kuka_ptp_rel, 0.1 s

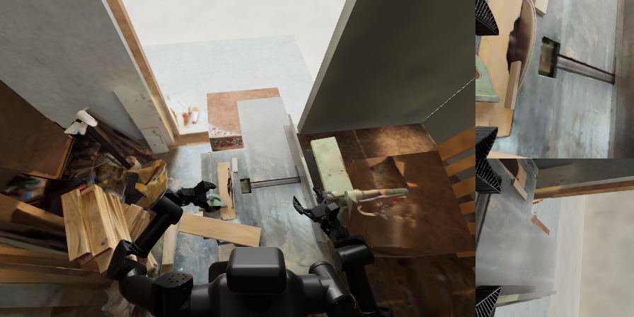R joints 42 -29 -35 -149 -44 31 12, 398 -289 221, 91 33 -26, 34 -94 0, 105. L joints -29 55 -34 -116 24 40 -53, 439 126 100, 15 -70 -69, -98 -20 -2, 105. Camera 65 43 1181, 49 -3 -87, -8 -100 -1

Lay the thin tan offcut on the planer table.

R: PTP_REL {A1 -0.02, A2 -0.06, A3 0.01, A4 0.00, A5 -0.04, A6 0.00, A7 0.00}
L: PTP_REL {A1 -0.82, A2 -0.58, A3 -1.08, A4 1.13, A5 -0.79, A6 -0.68, A7 -0.73}
